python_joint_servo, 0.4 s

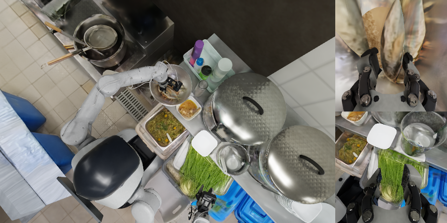R joints -136 -59 169 -129 2 -39 68, 253 -448 228, 76 33 -56, 39 -92 -1, 44. L joints 1 -69 14 -46 10 -48 -49, 549 158 25, 1 -27 -96, -96 -27 6, 48. Camera 297 -85 1348, 10 9 -99, 70 -72 1
right.servo_j([-2.369, -1.032, 2.942, -2.248, 0.031, -0.684, 1.181])
right.gripper.move(0.044)
left.servo_j([0.011, -1.213, 0.248, -0.797, 0.173, -0.843, -0.853])
left.gripper.move(0.048)

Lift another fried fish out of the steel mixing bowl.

left.servo_j([0.025, -1.220, 0.253, -0.787, 0.186, -0.848, -0.841])
left.gripper.move(0.042)
